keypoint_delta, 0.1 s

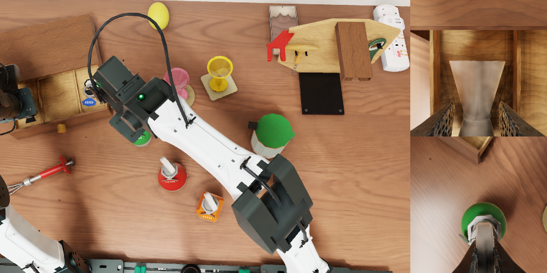R -161 736 293, -32 92 24, 61 0 79, 11. L -460 836 368, -11 91 40, 96 0 27, 39. Camera 869, 0 95 32, 100 0 0

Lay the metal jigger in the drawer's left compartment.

R500504501505500509492500492 L500496501495500500504500502
